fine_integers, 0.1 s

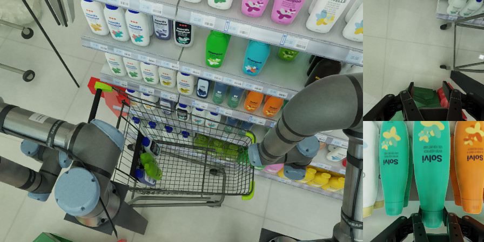R 605 -307 -95, 99 -1 -17, 1 100 -1, 39. L 140 684 -441, 3 1 -100, 16 -99 0, 62. Camera -52 2 1022, 37 11 -92, 29 -96 0
60450,-30726,-9506,13,17372,-93,3884,14007,68411,-44077,-31259,-2516,-546,6193

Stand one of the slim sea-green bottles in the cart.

51925,-29517,-8991,-261,17275,151,47,14016,68415,-44072,-31259,-2502,-543,6194
